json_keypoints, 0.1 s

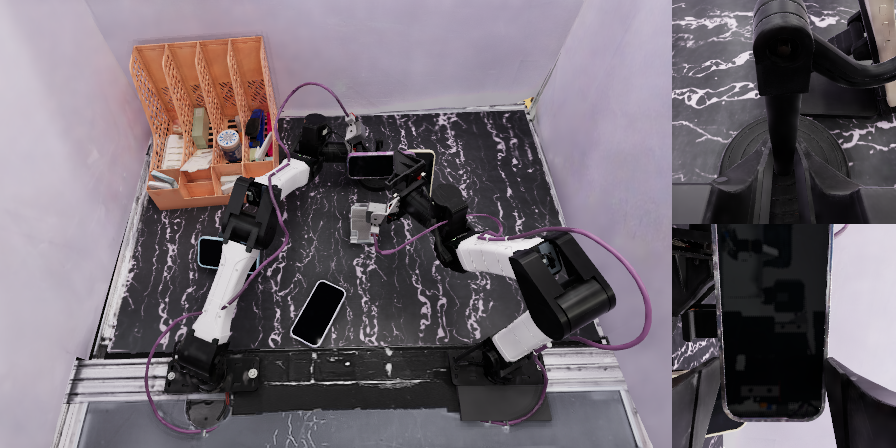R 401 -105 195, 78 62 -9, 10 2 100, 76. L 529 -82 58, 1 -99 -12, -100 -1 -1, 16. Camera -183 17 957, 50 1 -86, -2 -100 -3
{"right": {"points": [307.7, -179.7, 205.5, 396.7, -106.6, 146.8, 406.0, -104.4, 242.5]}, "left": {"points": [527.9, 37.1, 73.0, 511.2, -82.1, 58.0, 547.3, -81.7, 58.2]}}

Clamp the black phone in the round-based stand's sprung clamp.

{"right": {"points": [306.7, -177.6, 211.9, 399.4, -100.2, 187.7, 397.9, -100.8, 242.7]}, "left": {"points": [521.2, 42.8, 48.6, 510.4, -75.8, 30.6, 530.4, -75.8, 29.4]}}
